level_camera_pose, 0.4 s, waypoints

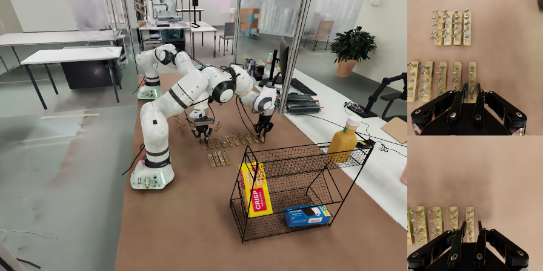R 396 845 1232, 1 100 0, 98 -1 20, 35. L -4 849 1168, 5 97 -25, -98 0 -19, 31. Camera 865, 0 57 82, 100 0 0
R599711558501600500598499520035 L499712542505597475402500481031

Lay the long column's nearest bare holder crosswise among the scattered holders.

R597698556499600500598501519036 L499711542504597476402499481000
